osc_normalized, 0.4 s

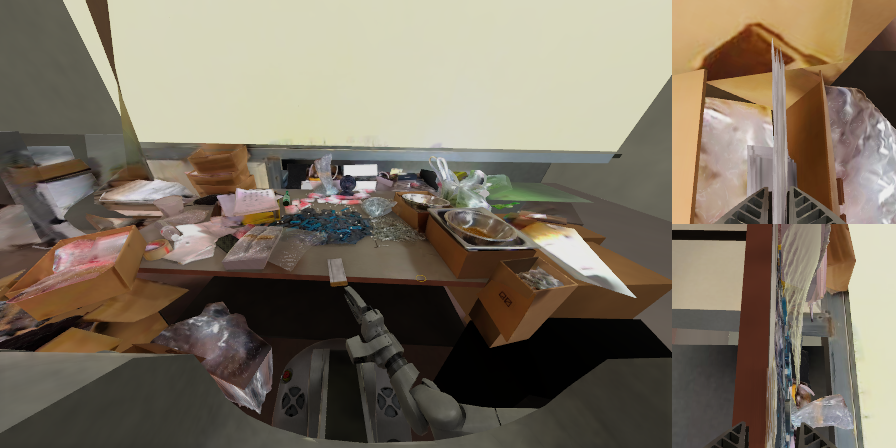R 222 -22 6, 90 44 0, 0 0 100, 26. L -14 593 -24, 39 42 -82, 92 -24 31, 8. Base. Camera -236 23 564, 86 0 -51, 0 -100 0

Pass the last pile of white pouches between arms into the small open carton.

[0.070, 0.043, -0.018, -0.005, 0.004, 0.004, 0.54, 0.022, -0.040, -0.138, -0.014, 0.014, -0.002, 0.96, 0.000, 0.000, 0.000]
